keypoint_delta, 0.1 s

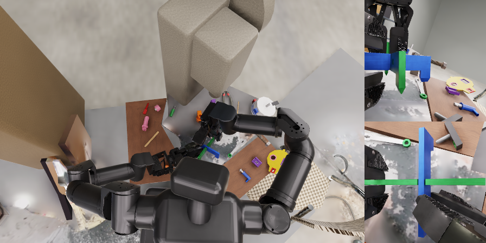R 175 1223 335, 20 97 -15, -81 25 53, 8. L 106 1212 281, 91 11 40, 5 93 -37, 36. Camera 1302, 1 95 32, 100 -1 0

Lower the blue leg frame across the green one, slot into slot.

R500500500493502504507498496 L500500500500507497499494503
